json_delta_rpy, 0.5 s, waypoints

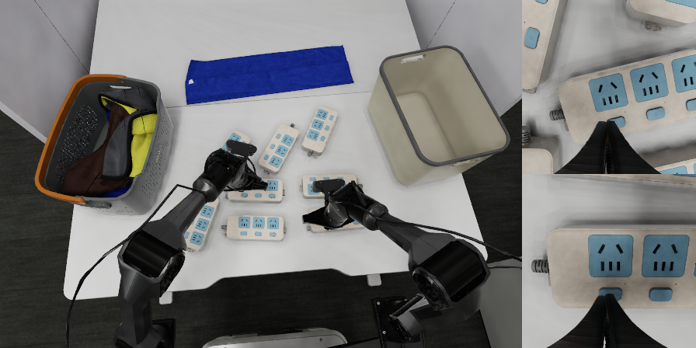R 255 -172 58, 1 2 -100, 0 -100 -2, 0. L 381 64 90, 16 -7 -98, -37 -93 0, 0. Camera 39 21 1004, 37 -2 -93, -9 -100 -2

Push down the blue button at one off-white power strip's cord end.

{"right": {"position": {"x": 0.2, "y": 0.1, "z": 0.2}}, "left": {"position": {"x": -4.0, "y": -6.4, "z": 3.0}, "rotation": {"roll": -1.0, "pitch": -1.1, "yaw": -1.3}}}
